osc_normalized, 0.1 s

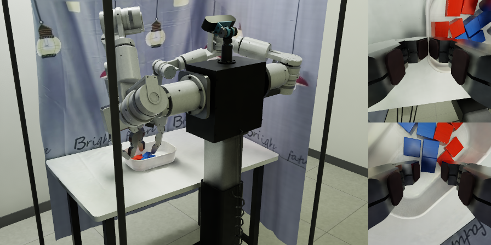R 474 66 49, 9 12 -99, 80 59 14, 53. L 436 205 63, -10 -12 -99, -13 -98 14, 17. Camera -1034 1085 863, 72 -60 -34, -64 -77 0

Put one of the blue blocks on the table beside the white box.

[0.001, 0.002, -0.020, -0.002, -0.004, 0.000, -0.10, 0.000, 0.000, 0.000, 0.000, 0.000, 0.000, 0.68]
